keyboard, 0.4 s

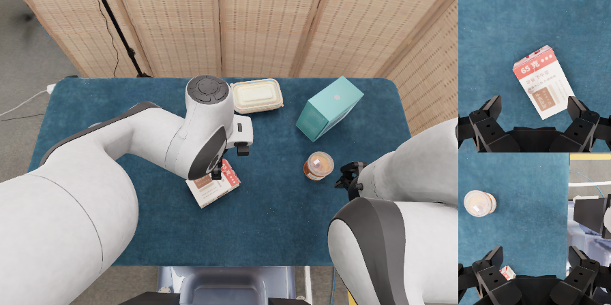R 242 533 92, 0 100 0, -3 0 -100, 85. L -33 670 252, 0 100 0, 5 0 -100, 85. Camera 843, 0 93 38, 100 0 0

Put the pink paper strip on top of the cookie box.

L> s1
